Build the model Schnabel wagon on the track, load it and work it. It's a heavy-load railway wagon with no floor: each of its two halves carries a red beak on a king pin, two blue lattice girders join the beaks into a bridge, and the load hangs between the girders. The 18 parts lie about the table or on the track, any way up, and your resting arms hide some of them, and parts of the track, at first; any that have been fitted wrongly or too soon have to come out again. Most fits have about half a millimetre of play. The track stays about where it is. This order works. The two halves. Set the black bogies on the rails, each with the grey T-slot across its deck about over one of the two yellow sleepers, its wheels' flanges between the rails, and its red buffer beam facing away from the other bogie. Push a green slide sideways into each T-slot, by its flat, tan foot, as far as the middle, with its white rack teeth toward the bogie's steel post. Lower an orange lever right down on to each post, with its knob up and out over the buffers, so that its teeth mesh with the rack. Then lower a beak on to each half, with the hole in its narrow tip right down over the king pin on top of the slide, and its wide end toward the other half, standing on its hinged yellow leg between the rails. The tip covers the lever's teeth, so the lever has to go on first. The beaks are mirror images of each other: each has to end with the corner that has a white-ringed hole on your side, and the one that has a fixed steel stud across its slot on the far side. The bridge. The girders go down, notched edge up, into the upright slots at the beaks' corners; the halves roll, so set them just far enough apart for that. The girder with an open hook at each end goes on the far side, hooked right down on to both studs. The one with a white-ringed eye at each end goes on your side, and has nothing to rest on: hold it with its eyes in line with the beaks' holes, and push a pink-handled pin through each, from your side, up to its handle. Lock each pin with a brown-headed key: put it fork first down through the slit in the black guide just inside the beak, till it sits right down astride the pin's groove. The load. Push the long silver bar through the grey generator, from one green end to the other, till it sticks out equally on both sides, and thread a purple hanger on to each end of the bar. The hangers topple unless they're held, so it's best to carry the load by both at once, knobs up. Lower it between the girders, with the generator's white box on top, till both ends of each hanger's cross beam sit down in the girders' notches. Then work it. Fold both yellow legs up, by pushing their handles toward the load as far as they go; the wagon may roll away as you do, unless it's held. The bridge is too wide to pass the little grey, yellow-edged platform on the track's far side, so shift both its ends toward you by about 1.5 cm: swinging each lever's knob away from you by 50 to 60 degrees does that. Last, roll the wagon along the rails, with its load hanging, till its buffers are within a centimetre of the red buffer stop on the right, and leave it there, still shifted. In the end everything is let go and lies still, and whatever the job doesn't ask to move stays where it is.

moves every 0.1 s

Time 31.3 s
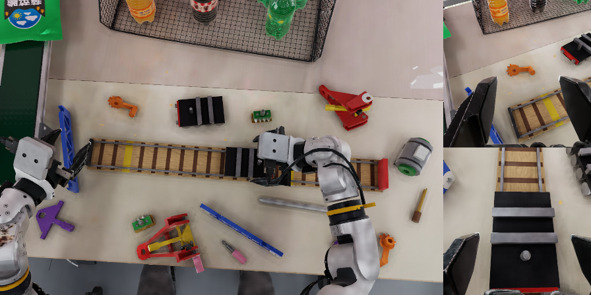C575 R515703298429570506508500600080e555671248 L437672303531542585593507463052e419674230

L565530512485484500500
L566535508482486502500
L569535509483487500500
L574531514485485498500
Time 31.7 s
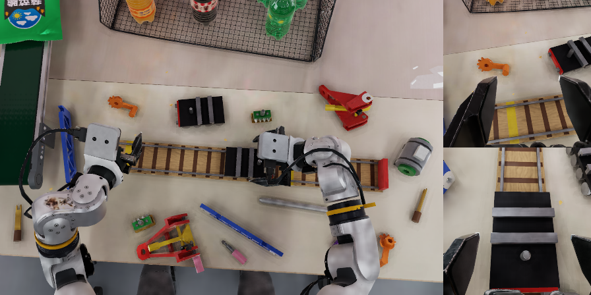C575 R515703298429570506508500600080e555671248 L454680307516553583598503479052e432679245

L571533516485484499500e550503529
L561534519487484501500e550499523
L551532522490485502500
L545529522493487502500
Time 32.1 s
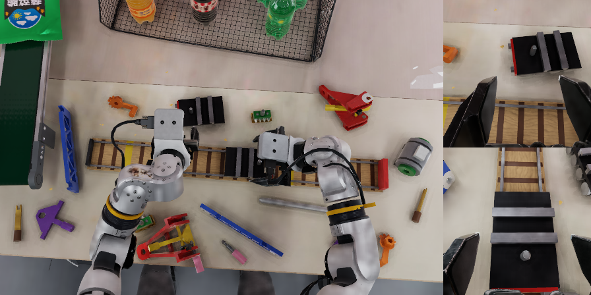C575 R515703298429570506508500600080e555671248 L480693314501568573600498500052e452680254

L533524520495490503500
L529519517497493502500
L521513513498495502500
L518508510500497501500
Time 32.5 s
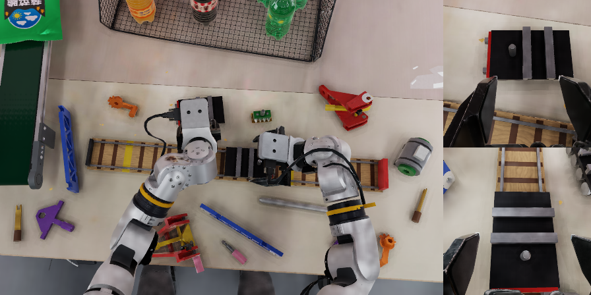C575 R515703298429570506508500600080e555671248 L487701319493573568599500511052e461677257

L513501507
L511497504
L510493502503503501500
L510492501503503501500
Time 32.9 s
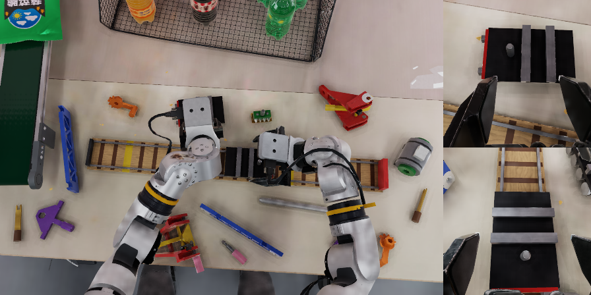C575 R515703298429570506508500600080e555671248 L488703320491573567599500513052e462676258

L510492501503503501500
L510492501503503501500
L508493501502503500500
L504495501
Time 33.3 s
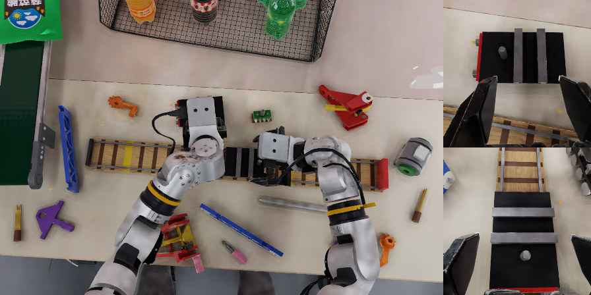C575 R515703298429570506508500600080e555671248 L490701320492572569599500511052e463675258

L503497500
hold
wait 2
L501509506
L502518511500500501500
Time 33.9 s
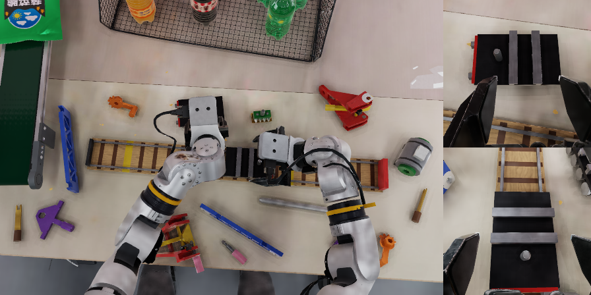C575 R515703298429570506508500600080e555671248 L491702321494572570600499509052e463675258

L499517509
L496514507
L498509507
L497510508
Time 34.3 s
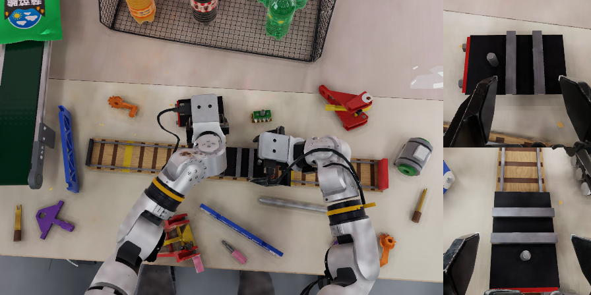C575 R515703298429570506508500600080e555671248 L491705324493571570600501510052e464674259

L496510508
L497507505
L498504503
L498501501500499501460
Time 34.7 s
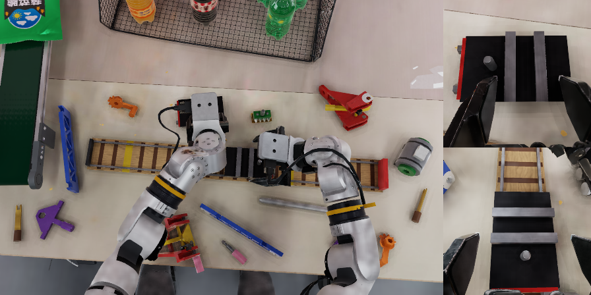C575 R515703298429570506508500600080e555671248 L491708325492572569599501510045e465672260

L498500501500499501460
L499500500500500500462
L499500501500500500465
L500500501500500500465
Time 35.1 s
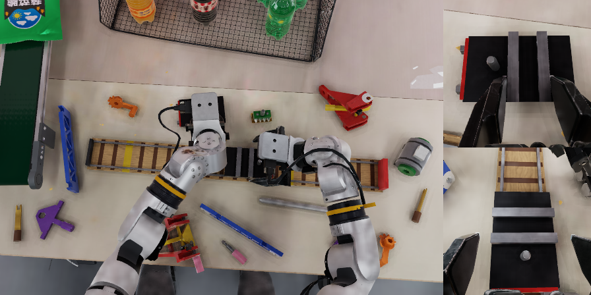C575 R515703298429570506508500600080e555671248 L491708325492572569599501510036e465672260

L499500500500500500465
L499488500
L499475500
L500477501
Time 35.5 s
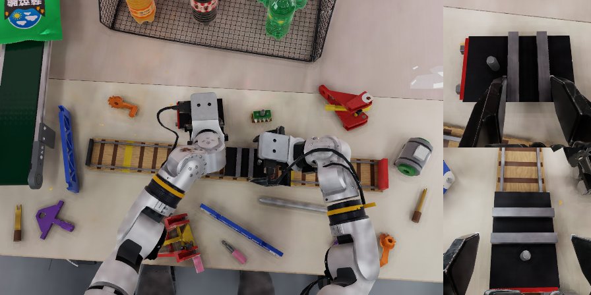C575 R515703298429570506508500600080e555671248 L490707324492574567600503509036e465672260

L502479505504499498490
L503484506504499498490
L502486506504499499490
L502488505503499499490
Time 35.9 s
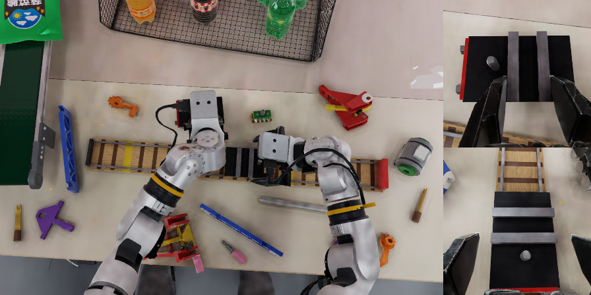C575 R515703298429570506508500600080e555671248 L490705324492574567600502510036e464672260

L502488505503500499490
L502491504503500499490
L502494503
L500496502
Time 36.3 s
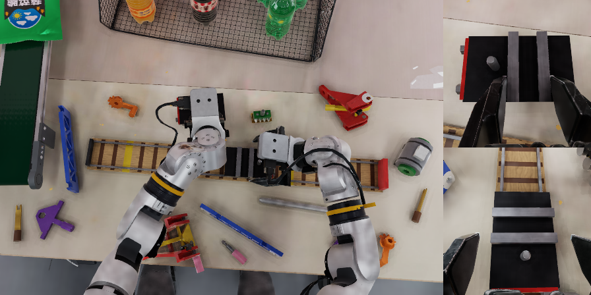C575 R515703298429570506508500600080e555671248 L491702325492572569600501510036e465671261

L500498501
hold
hold
hold
L489500498499499497490
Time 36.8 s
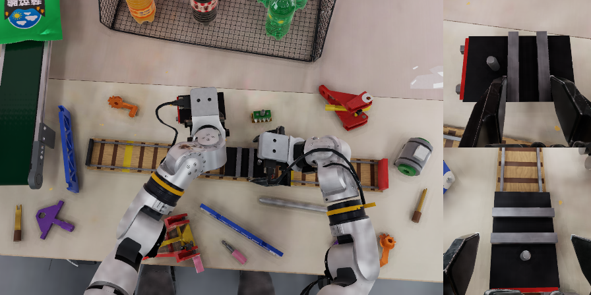C575 R515703298429570506508500600080e555671248 L490702325493572569600501510036e463671260

L479499496497499494490
L466496492496499491490
L461493488497500489490
L456488481499503489490
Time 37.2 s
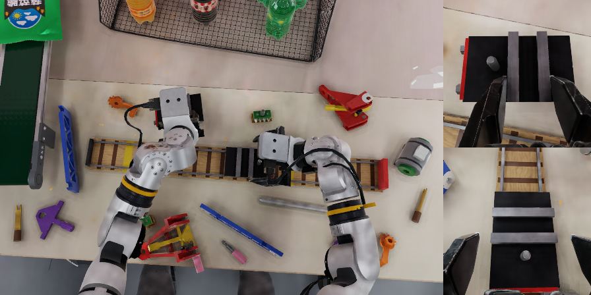C575 R515703298429570506508500600080e555671248 L476701323496575567599494513036e453675258

L452483477501504490490
L452483470503507495490
L453486466504509498490
L461495464504510502490
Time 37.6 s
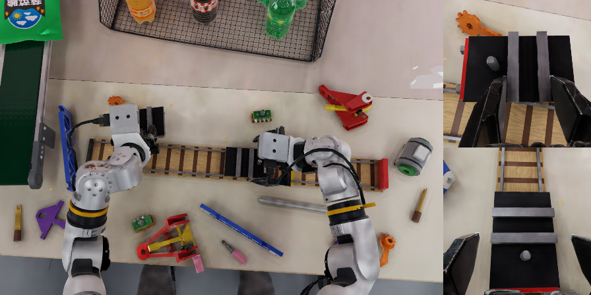C575 R515703298429570506508500600080e555671248 L456698313501573568599492508036e438679249

L468503464503511504490
L481510468502511504490
L484512473501509505490
L488511482501506504490
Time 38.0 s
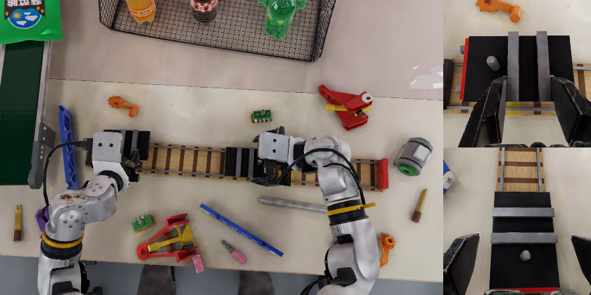C575 R515703298429570506508500600080e555671248 L450701303506572569600497494036e429681239

L488509487500503504490
L492506493
L493504496e492496493
L494503498e493496495
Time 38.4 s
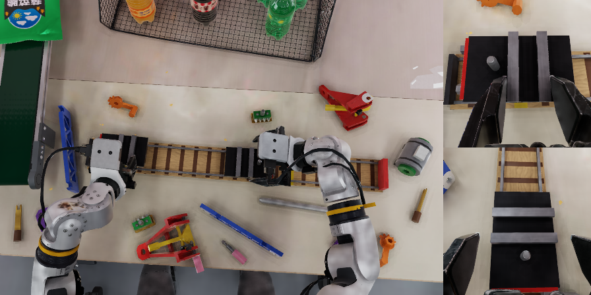C575 R515703298429570506508500600080e555671248 L448702301505571570600501491036e427681236

L495503497
L498504497498499497490
L495504497
L494502498
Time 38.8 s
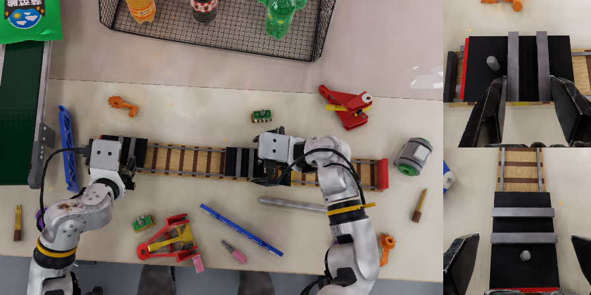C575 R515703298429570506508500600080e555671248 L448703300506572569600500491036e426681235

L495501500
L498500500
hold
hold
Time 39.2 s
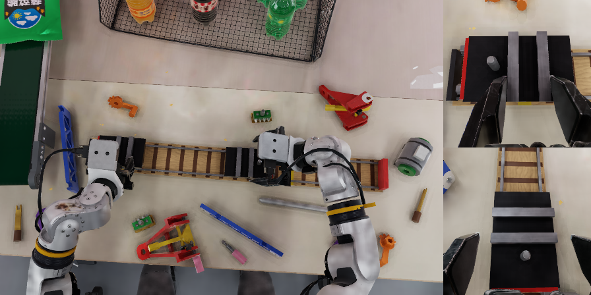C575 R515703298429570506508500600080e555671248 L447703300506572569600499492036e426681235

hold
L499501500
L498502500501499500490
L498502500
hold
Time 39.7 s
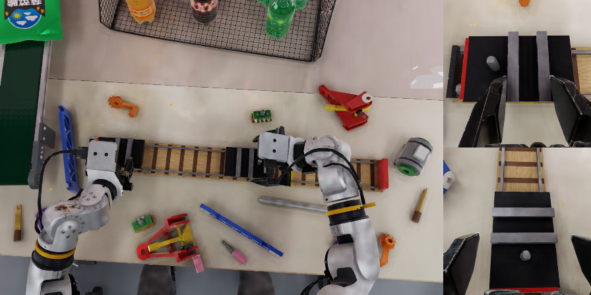C575 R515703298429570506508500600080e555671248 L447704300505572569600499493036e425681234

hold
L501499501
hold
L501502500
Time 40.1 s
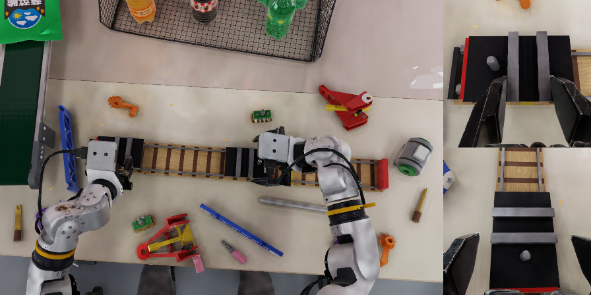C575 R515703298429570506508500600080e555671248 L447704300505571570600499494036e425681234

L501506500
L501507500
L501508500
L501509500
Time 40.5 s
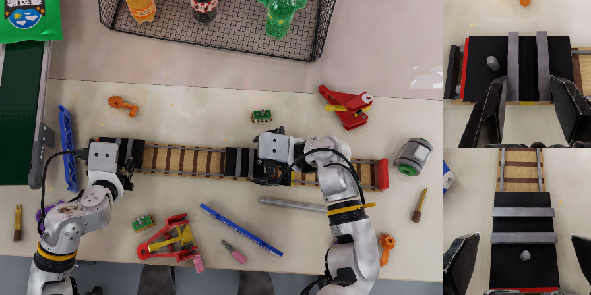C575 R515703298429570506508500600080e555671248 L447705300505571570600499493036e426681233

L501509500
L500506500
L501505499
L500500500500500500490
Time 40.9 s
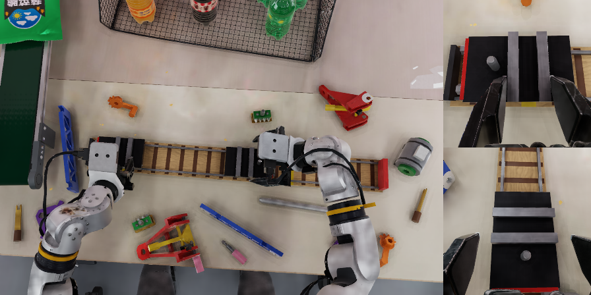C575 R515703298429570506508500600080e555671248 L446706301505570571600500494036e426681233

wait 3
L500497500
L501494500
L500491500
L500490500
L501493500
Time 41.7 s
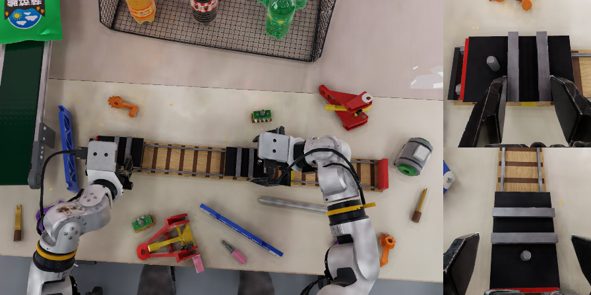C575 R515703298429570506508500600080e555671248 L446704301504570571600500494036e426681233

L501496500
L501497500
L500498501
L501498501
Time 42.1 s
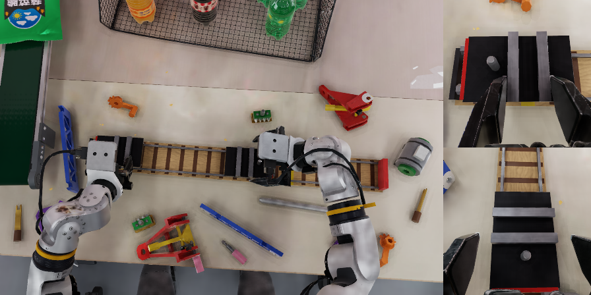C575 R515703298429570506508500600080e555671248 L446703301504570571600500494036e425681234

hold
hold
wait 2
L501501499500501499490
L501502498
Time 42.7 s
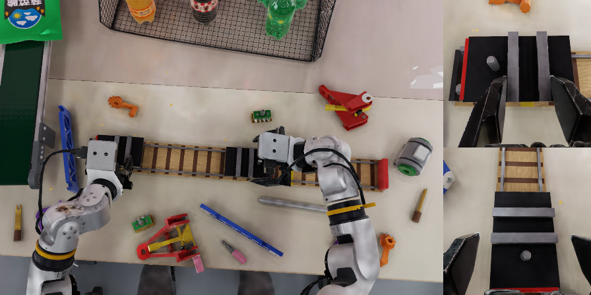C575 R515703298429570506508500600080e555671248 L447703301505570571600499493036e425681234

L501502499
hold
hold
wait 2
L500504500
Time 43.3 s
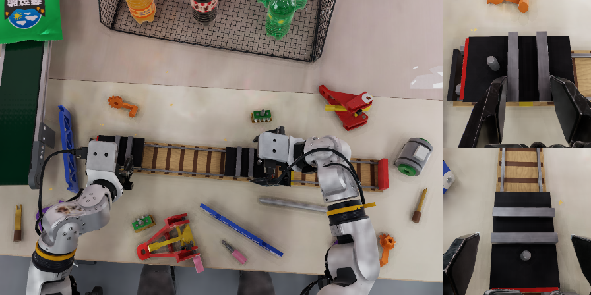C575 R515703298429570506508500600080e555671248 L447703301506570571600499493036e425681233

L500508499
L500509499
L500509499
L500508500
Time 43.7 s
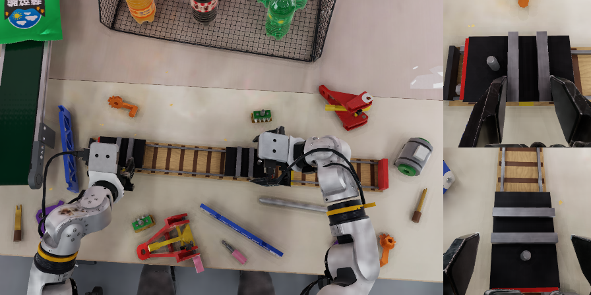C575 R515703298429570506508500600080e555671248 L447705300506570571600499493036e425681232

L499508500
L499506500
L500506499
L502505498
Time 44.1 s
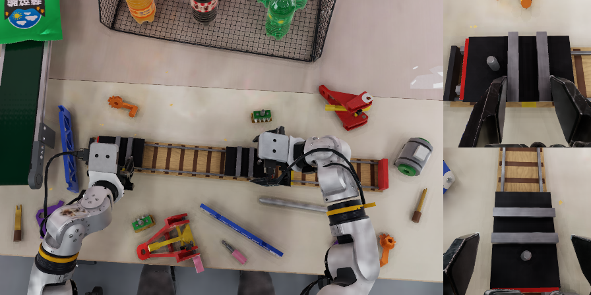C575 R515703298429570506508500600080e555671248 L446706301505569572600500493036e425682232

L500500500500500500490
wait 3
L500497500
L500494500
L500491500
L500490500
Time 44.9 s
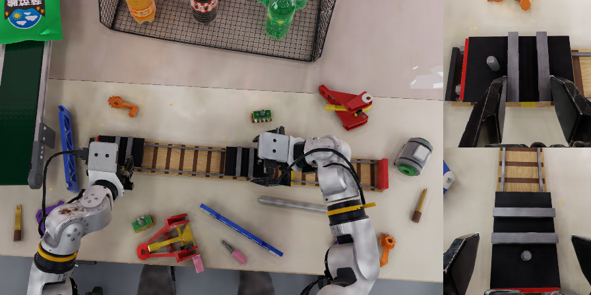C575 R515703298429570506508500600080e555671248 L447705301505569572600500493036e425681233

L500492500
L500496500
L499498500
L499498500
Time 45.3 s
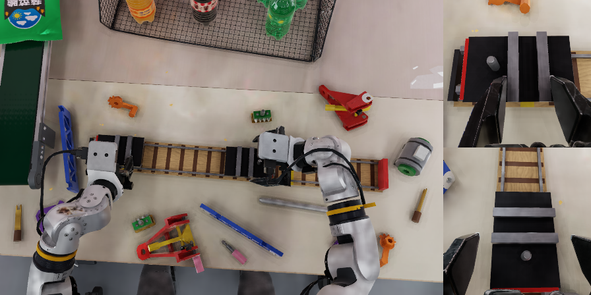C575 R515703298429570506508500600080e555671248 L447703301505569572600500493036e425681233

L499498500
hold
hold
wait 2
L501501500499501500490
